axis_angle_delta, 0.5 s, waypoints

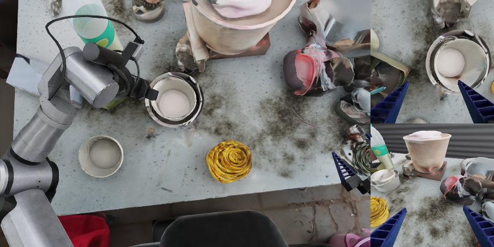R 239 -428 243, 90 34 -29, 36 -93 0, 103. L 485 110 163, 27 -30 -92, -51 -85 13, 92. Camera 193 10 914, 22 -2 -98, -10 -99 0

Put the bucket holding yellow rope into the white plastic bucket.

left position: -9.4 17.9 -2.5; rotation: 0.64 0.48 0.60 17.3; gripper: 9.2
